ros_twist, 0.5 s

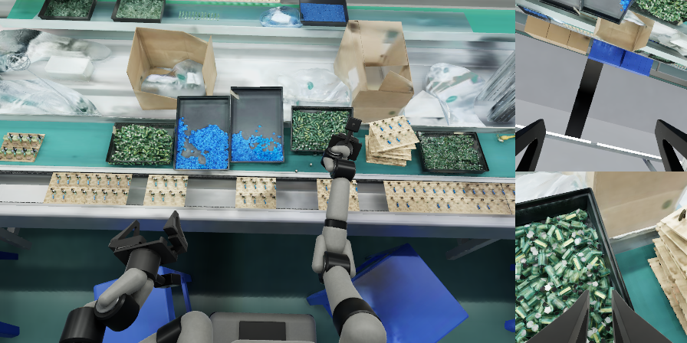R 714 -265 67, 82 -29 -49, -34 -94 0, 18. L 277 255 380, 93 3 -37, -15 94 -30, 89. Camera 42 46 1064, 47 0 -88, 3 -100 2

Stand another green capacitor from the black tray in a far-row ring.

right_twist: {linear: {x: 0.000, y: -0.003, z: -0.004}, angular: {x: 0.00, y: 0.00, z: 0.00}}
right_gripper: {position: 0.019}
left_twist: {linear: {x: 0.000, y: 0.000, z: 0.000}, angular: {x: 0.00, y: 0.00, z: 0.00}}
left_gripper: {position: 0.089}
